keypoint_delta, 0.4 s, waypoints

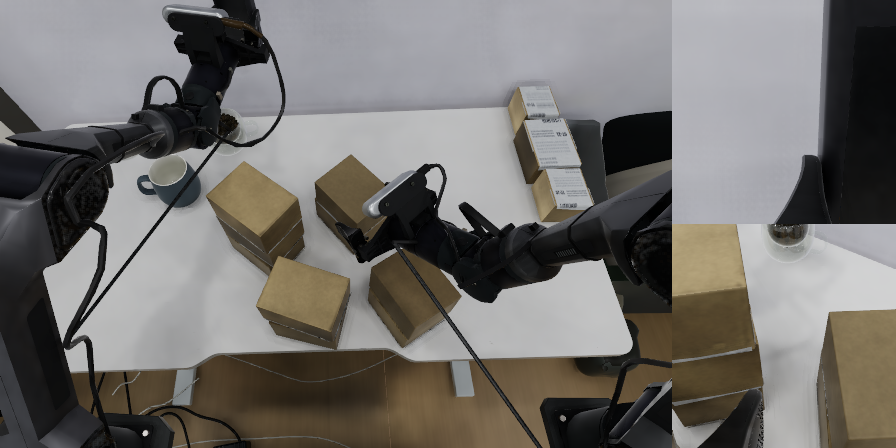R 34 558 332, -59 48 65, 74 0 67, 99. L -172 416 607, 20 -7 98, 98 0 -20, 62. Camera 770, -2 88 48, 100 3 0

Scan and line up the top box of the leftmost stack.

R401474486486495462465494494 L500500500483499504517499497
